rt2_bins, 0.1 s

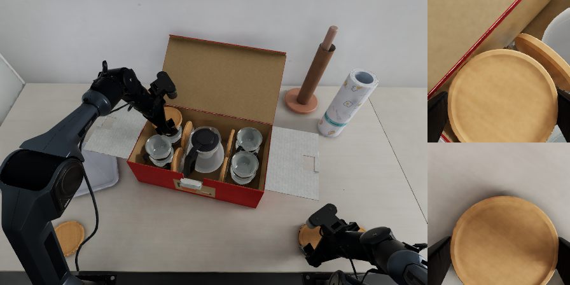R 133 -297 15, 27 16 -95, 52 -85 0, 93. L 466 136 134, 27 -31 -91, -86 -50 -8, 93. Camera 0 -1 718, 54 -1 -84, -1 -100 1

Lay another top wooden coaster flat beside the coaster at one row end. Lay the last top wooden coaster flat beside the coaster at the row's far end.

0 128 128 128 128 128 128 31 128 128 137 127 126 128 31
